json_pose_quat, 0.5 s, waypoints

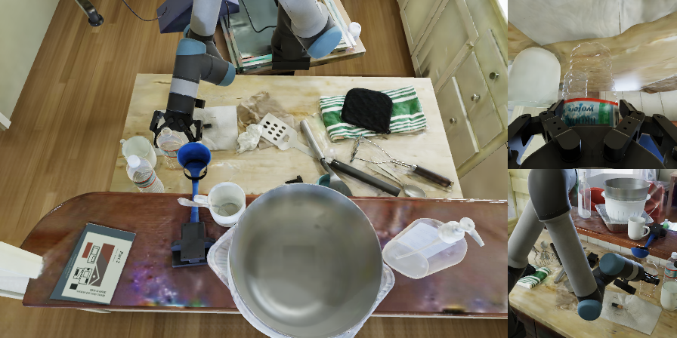R 510 -359 102, 81 -20 -56, 22 97 -3, 85. Camera 989 -115 935, -45 -1 -89, -2 100 0
{"arm": {"position": [0.510, -0.359, 0.102], "rotation": [0.466, 0.093, 0.877, -0.064], "gripper": 0.085}}

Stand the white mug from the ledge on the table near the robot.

{"arm": {"position": [0.452, -0.341, 0.155], "rotation": [0.460, 0.068, 0.883, -0.064]}}
